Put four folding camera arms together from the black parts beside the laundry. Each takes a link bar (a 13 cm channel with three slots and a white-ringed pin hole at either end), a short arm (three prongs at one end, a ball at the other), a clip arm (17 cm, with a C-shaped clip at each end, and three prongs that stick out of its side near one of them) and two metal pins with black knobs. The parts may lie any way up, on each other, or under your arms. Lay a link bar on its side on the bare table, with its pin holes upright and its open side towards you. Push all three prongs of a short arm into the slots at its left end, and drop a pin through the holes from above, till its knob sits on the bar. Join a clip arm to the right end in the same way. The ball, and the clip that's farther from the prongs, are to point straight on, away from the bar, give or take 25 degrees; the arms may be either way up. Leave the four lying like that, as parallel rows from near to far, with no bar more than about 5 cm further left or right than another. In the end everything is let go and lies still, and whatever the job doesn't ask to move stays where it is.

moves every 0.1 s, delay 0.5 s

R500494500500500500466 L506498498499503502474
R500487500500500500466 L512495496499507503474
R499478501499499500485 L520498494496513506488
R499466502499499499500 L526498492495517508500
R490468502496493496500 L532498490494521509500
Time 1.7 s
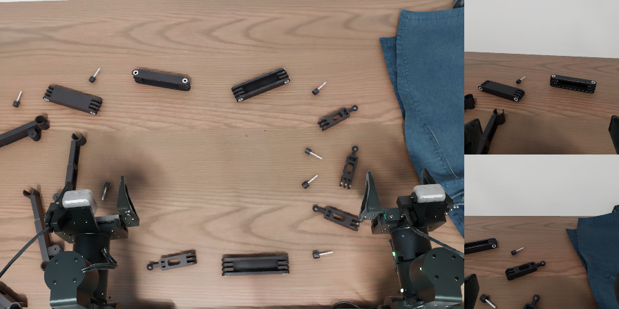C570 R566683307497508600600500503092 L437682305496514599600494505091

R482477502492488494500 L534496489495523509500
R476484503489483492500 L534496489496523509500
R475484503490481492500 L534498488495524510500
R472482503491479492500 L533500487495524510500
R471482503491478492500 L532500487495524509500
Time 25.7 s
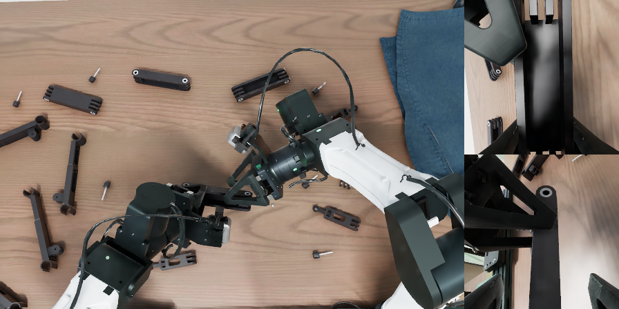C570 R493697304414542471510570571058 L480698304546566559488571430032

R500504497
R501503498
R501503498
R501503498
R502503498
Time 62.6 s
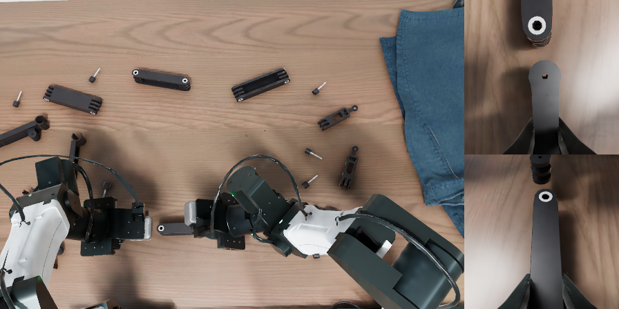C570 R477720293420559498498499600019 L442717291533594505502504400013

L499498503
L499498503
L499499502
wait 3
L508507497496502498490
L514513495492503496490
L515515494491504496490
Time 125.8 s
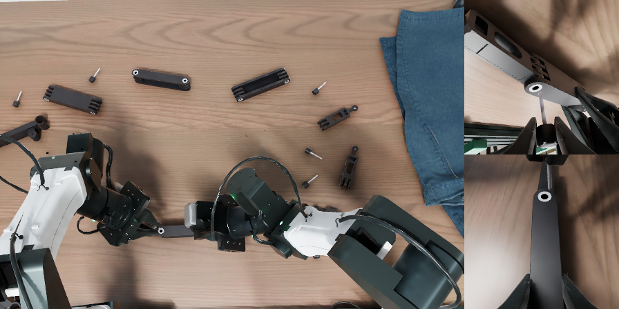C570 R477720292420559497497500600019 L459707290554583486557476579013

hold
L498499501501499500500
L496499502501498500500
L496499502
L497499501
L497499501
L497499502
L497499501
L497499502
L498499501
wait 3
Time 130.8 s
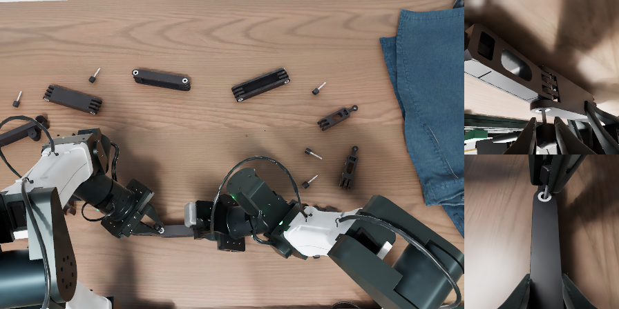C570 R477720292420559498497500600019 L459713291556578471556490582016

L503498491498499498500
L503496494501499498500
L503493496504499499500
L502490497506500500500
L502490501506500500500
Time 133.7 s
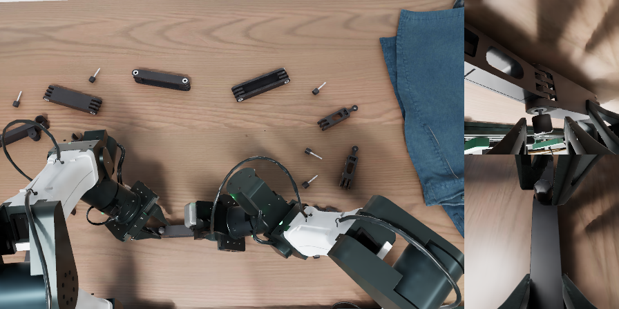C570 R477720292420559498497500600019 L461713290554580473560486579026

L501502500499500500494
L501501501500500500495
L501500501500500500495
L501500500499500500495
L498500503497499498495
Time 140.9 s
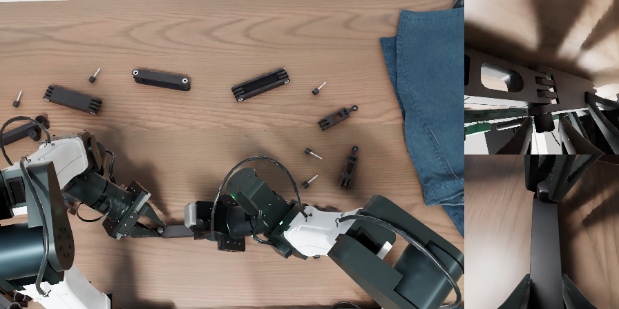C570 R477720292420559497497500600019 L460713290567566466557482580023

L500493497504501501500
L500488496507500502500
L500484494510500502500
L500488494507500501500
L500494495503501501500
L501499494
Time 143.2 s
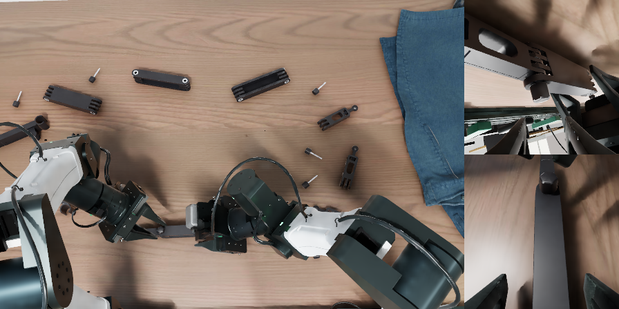C570 R478721291421561497497501600052 L460708289566571473558476578028

R496463508506500506500 L466505523497493511511
R495460509506500506500 L464507521495491512500
R495453511506500507500 L461507523494489513500
R493451513508500508500 L465506521495490512500
R500451511505500506500 L464506521495489513500
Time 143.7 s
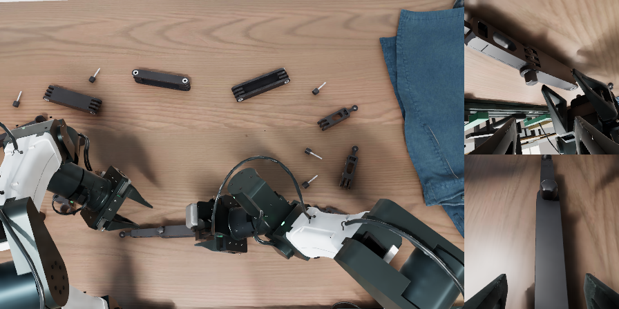C570 R478718291420560497497501600052 L452701296564574479554477581046

R510456504500499501500 L461507523495488514500
R510459503500499501500 L464507522496488513500
R499461506504498506500 L462508522495487513500
R492468507506498508500 L459508524495486514500
R493476506504498507500 L464508521496488512500
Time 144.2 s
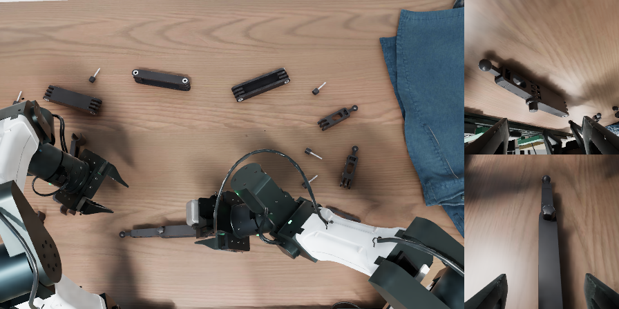C570 R479710291420560498498500600052 L440702304554582482548487587052

R493477506504498506500 L463508521496486513500
R493477506504498506500 L459508524496485514500
R493477506504498506500 L464508521497487512500
R494480505504499506500 L462509521497486512500
R497487503502499504500 L459509523497484513500
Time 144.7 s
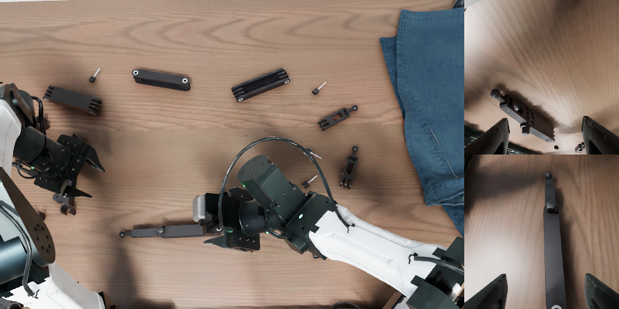C570 R484705290423564496499504600052 L428703312543589486538497593052

R499494501 L464508520498486511500
R499497501 L462508519498485512500
L459508523498484514500
L464509520499486512500
L462510520498484512500
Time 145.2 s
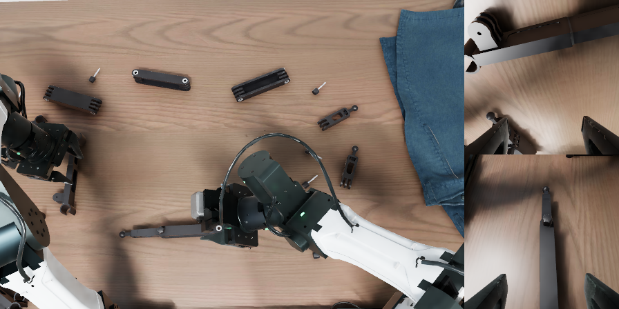C570 R482700291421561497498502600052 L417704320531594489524504597052

L458509521498483513500
L463509518499485511500
L462510517499484512500
L458509520499482513500
L464509518499485511500
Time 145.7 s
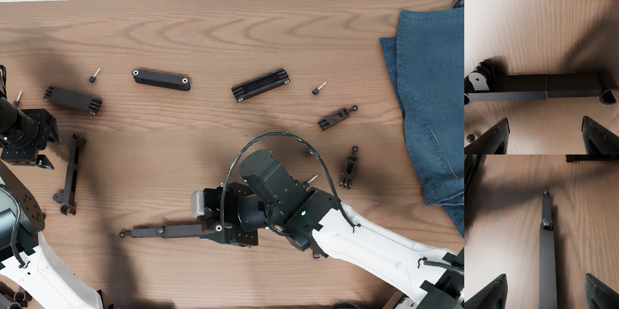C570 R482699291420560497497501600052 L406704328520598492508507599052

L464510515499485511500
L465509515499485511500
L465509515499485511500
L472510509499488508500
L475510504498488507500
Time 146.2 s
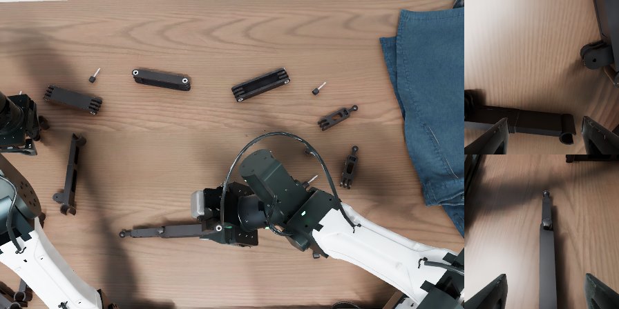C570 R482699291420560497497501600052 L395705336507600495490506599052

L475508503498488507500
L475508504498488507500
L480509502498491506500
L481510501498492505500
L481509501498492505500
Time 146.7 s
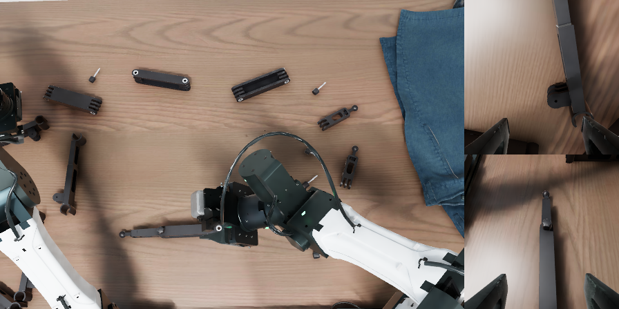C570 R482699291420560497497501600052 L387706342497600497476502597052

L480509502498492505500
L480509501498491505500
L480510501498491505500
L483510500498493504500
L485510499498495503500
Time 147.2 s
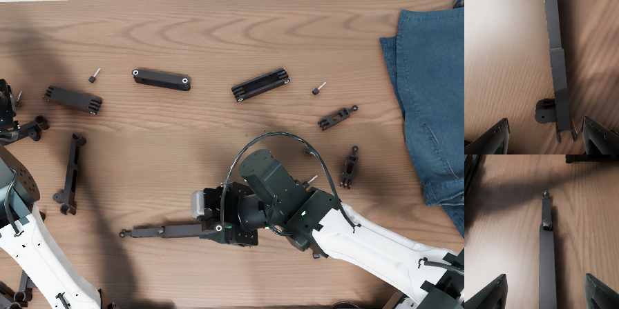C570 R482699291420560497497501600052 L382706344491600496467501595052

L487509498498496503500
L488509498498496502500
L489509498498497502500
L489509498498497502500
L491508498498498501500
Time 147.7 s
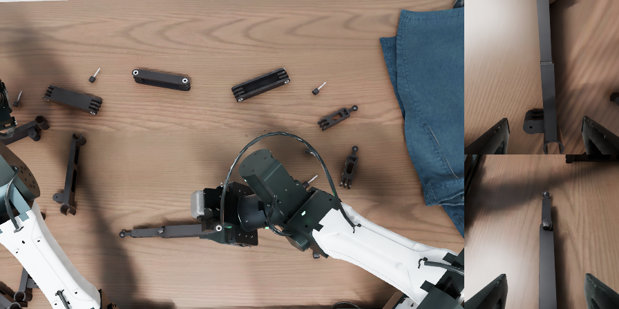C570 R482699291420560497497501600052 L379706345488599495461500592052

L494505499
L497501500
hold
hold
hold
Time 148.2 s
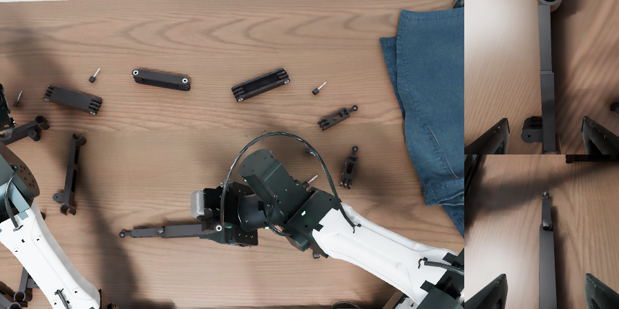C570 R482699292420560497497501600052 L377709345486599493459501591052

hold
L499504502501500500500
L498506505
L499511501499500500500
L501515498498500499500
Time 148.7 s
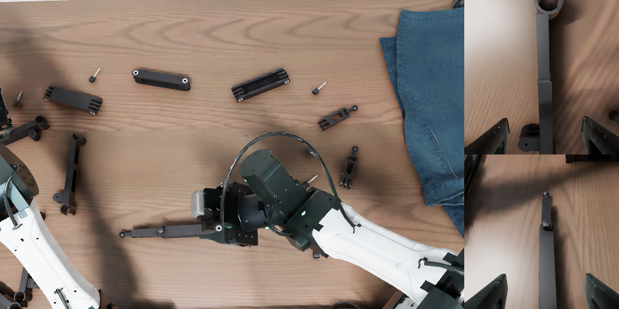C570 R482699292420560497497501600052 L376709345486599493458501591052

L500517497
L500519496
L501521495
L501519495
L501517495
L501516496499500499500
L500515497
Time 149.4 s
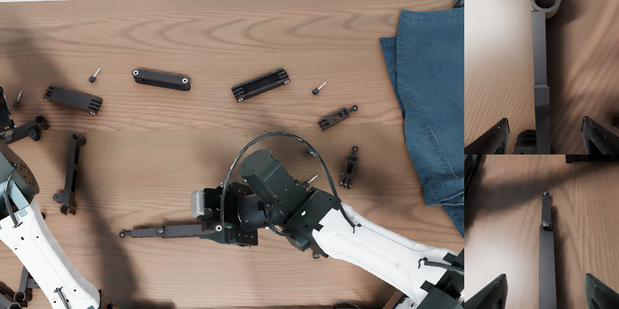C570 R482699292420560497497501600052 L376712346486599493458501591052

L500515497500501499500
L500514498
L502512496
L503509497
L503508496
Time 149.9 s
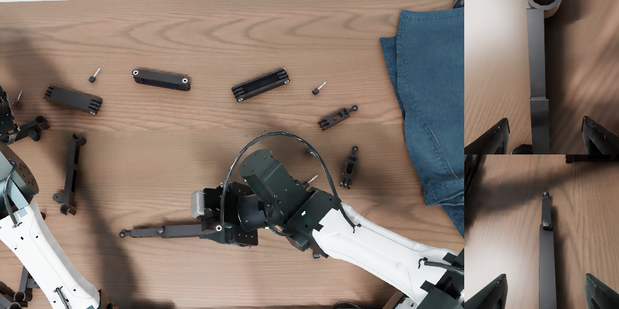C570 R482699292420560497497501600052 L375717346486599493458500591052

L503507497
L503508497499501499493
L503508497499501499493
L503506497499501499486
L502502499499501499486
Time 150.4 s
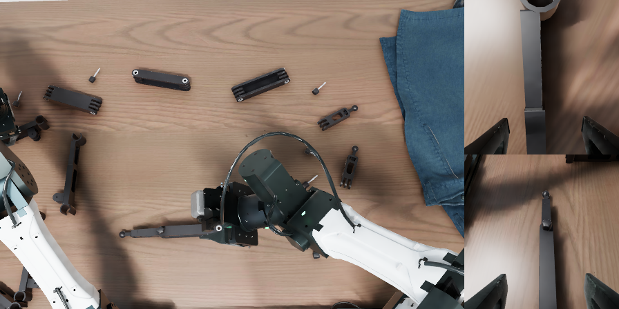C570 R482699292420560497497501600052 L374719346485599494458499591052

L501500500500501500486
L501500501500501500486
L501500500500501500486
L501499500500500500487
L501499500500500500489
L500499500500500500492
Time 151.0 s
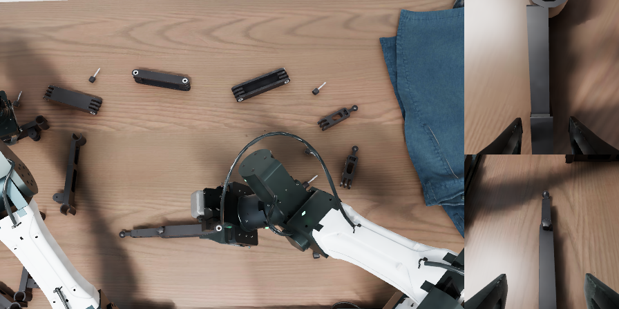C570 R482699292420560497497501600052 L375721345486599493458500591031

L501499501500500500493
L501499501500500500495
R498492501501500501500 L499490503502500501495
R497484502503500502500 L498481506503500502490
R500478503503501502500 L499468509505501502490
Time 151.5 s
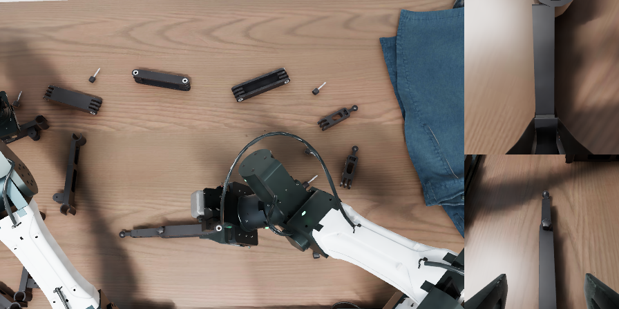C570 R482699292420560497497501600052 L375721345486599493458501591011

R505479501502501501500 L498456512507501503490
R512487501502502499500 L506452504506503503490
R517493501503503497500 L516451494504506501490
R520498502503503496500 L523451487501508500490
R529503505506505493500 L530458490503515500490
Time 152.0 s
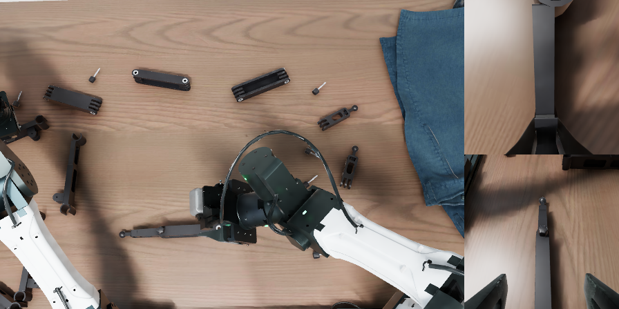C570 R481696293419558499497498600052 L375721345486599492458501591010

R539507507507506490500 L533467494505521500490
R531510504506504491500 L524475498505517500490
R534518503505503489500 L522476499504518500490
R540527501502503485500 L523478498504519500490
R541527502502504485500 L524478498504518500490
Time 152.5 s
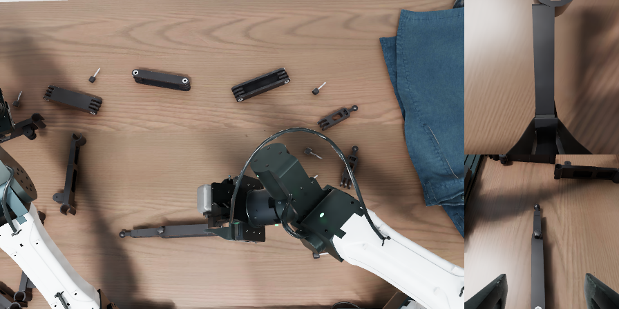C570 R486688293419558504500494600052 L379710341486599492463503593010

R540525502502502485500 L526475499505519500490
R543528501501502483500 L526475498506520500490
R541528501500501484500 L525477497505519500490
R542525501500500485500 L526478496505520500490
R544524499498499485500 L527479495504521500490
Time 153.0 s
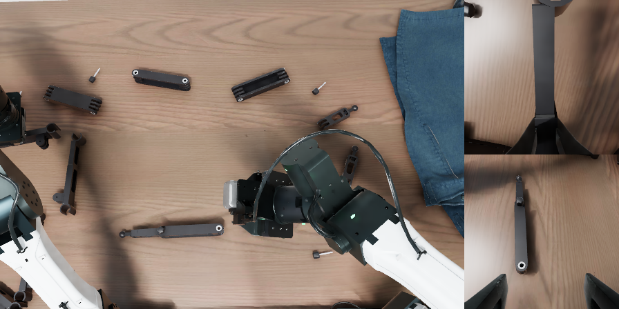C570 R499687296426566515506485599052 L389706336487599494484503599010

R541522498498498486500 L526480495504520500490
R540518499498497487500 L526482496504520500490
R541516500498496487500 L527485494504520500490
R538514501498495489500 L526487494503519499490
R538513502497494490500 L527487495504520499490
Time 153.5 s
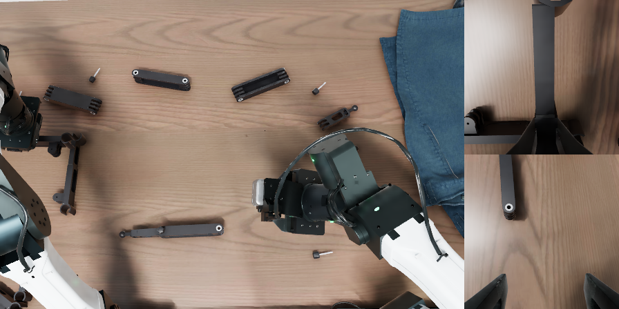C570 R515693299441578519509483598052 L398702333487599499507502600010

R540514500495493490500 L528488496505521499490
R536513499495493491500 L526488496504520499490
R536512499494491492500 L527488495504520499490
R539513498493491493500 L528489495504521500490
R536513498493491494500 L526489495505519500490
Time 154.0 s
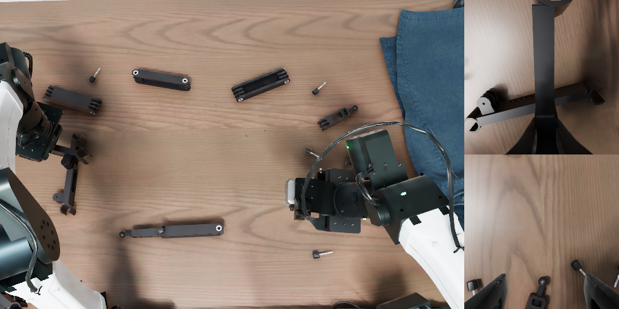C570 R533697299454587517507485599052 L407700329489599501531503595010

R531512494494488496500 L529489495505521499490
R528511491494485497500 L532490492504524499490
R528510489493483497500 L537491491504527498490
R527510489493482498500 L538491491504528498490
R518509491495486499500 L538491490504528498490
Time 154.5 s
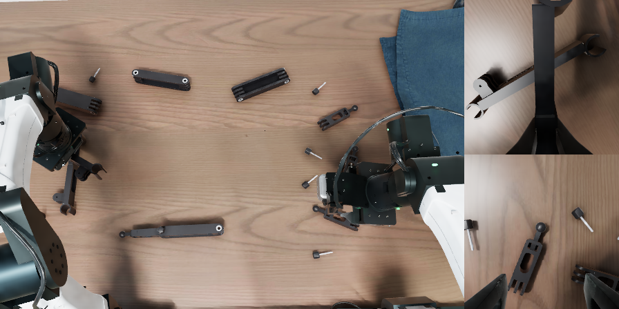C570 R549700301463592510502490600052 L417700325491599503553502585010

R509508493496490500500 L538492490504528498490
R502506493496494500500 L538492490503528498490
R500506493495497501500 L538493490503528498490
R500506493495498501500 L538493489503528498490
R499506493494499501500 L538493488503528498490
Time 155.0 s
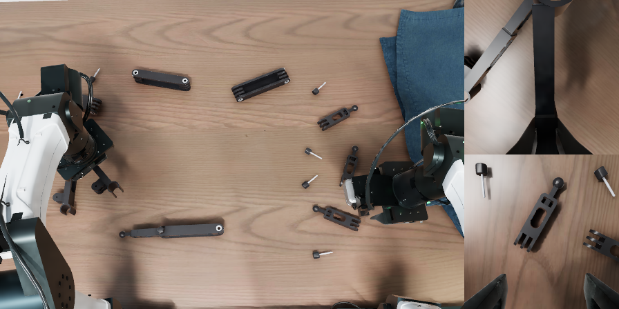C570 R561702300467594499488497599052 L429700320493600506577501564010

R500505495496500501500 L538493489504528497490
R500503497 L539493488504528497490
R500502497 L539493487503528497490
R499502497 L539493488503527497490
R499501498 L538493487503527497490
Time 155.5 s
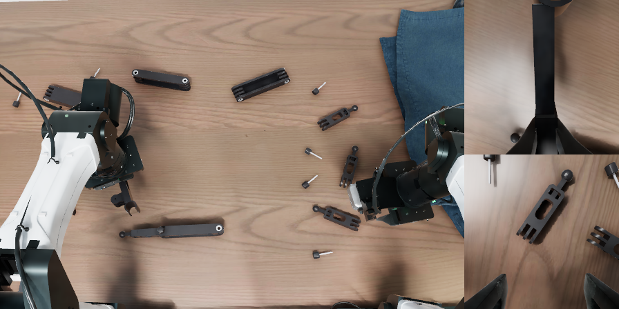C570 R562703299468595497481497598052 L443700314496600507595501532010

R499501498 L538493486503527496490
R499501498 L538492486504527496490
R499501498 L538492487504527496490
R499501498 L539492486503527496490
R499501498 L539492486503526496490
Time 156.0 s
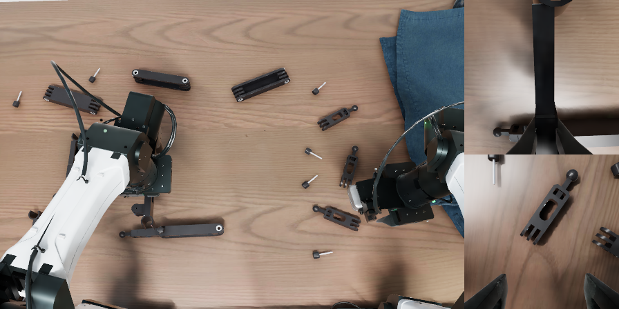C570 R562703299467594495481499598052 L458700308500600507600500496010

R499501498 L539492486502526496490
R499501498 L539492486502526496490
R499501498 L538496486502526496490
L539500486501527496490
L540503487501527496490
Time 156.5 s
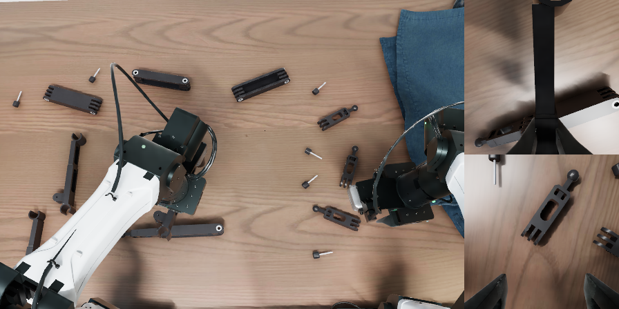C570 R562703298467594495481499598052 L471700302503600507592499461010

L541504487501527496490
L542504488502526495490
L542503488502526495490
L542503488501526495490
L544502488501527495490
